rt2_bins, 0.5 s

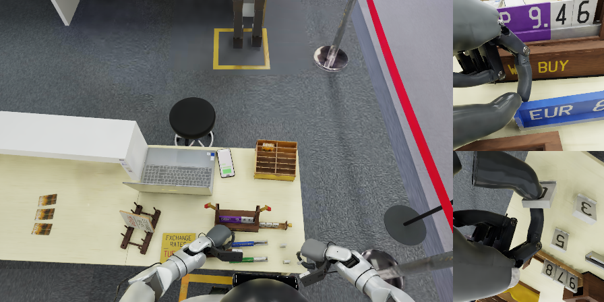R 268 -265 57, -20 28 -94, 82 58 0, 6, tips 64 101 103, 63 113 139, 46 91 76, 21 106 83, 1 113 79. L 331 31 45, -9 -43 -90, -94 33 -7, 0, tips 58 -117 75, 55 -127 120, 32 -104 59, 13 -114 66, -8 -116 61. Camera 71 36 1385, 47 3 -88, 6 -100 0

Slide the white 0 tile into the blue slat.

0 130 137 144 128 128 116 255 128 128 128 128 128 128 128 128 128 128 128 128 128 128 128 128 128 128 128 128 128 255 128 128 128 128 128 128 128 128 128 128 128 128 128 128 128
